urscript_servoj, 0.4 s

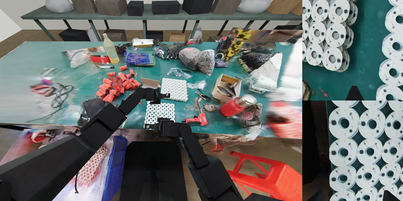R joints 8 3 23 -109 13 63 75, 347 -36 46, 27 14 -95, 96 -8 26, 54. L joints 27 -8 -42 77 -11 -47 -40, 556 -37 56, 38 -43 -82, -91 0 -42, 0. Torso joints 40. Base. Camera 220 23 598, 50 0 -86, 0 -100 0
servoj([0.1464, 0.0454, 0.4027, -1.9109, 0.2356, 1.0954, 1.3030]) # right
rq_move(118) # right
servoj([0.4793, -0.1351, -0.7396, 1.3369, -0.1845, -0.8232, -0.6989]) # left
rq_move(255) # left
set_torso([0.040])
set_base([0.000, 0.000, 0.0000])

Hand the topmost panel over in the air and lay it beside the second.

servoj([0.1227, -0.0030, 0.3189, -1.8511, 0.1226, 1.1726, 1.3926]) # right
rq_move(107) # right
servoj([0.4793, -0.1094, -0.7360, 1.3126, -0.1781, -0.8216, -0.7119]) # left
set_base([0.000, 0.000, -0.0002])
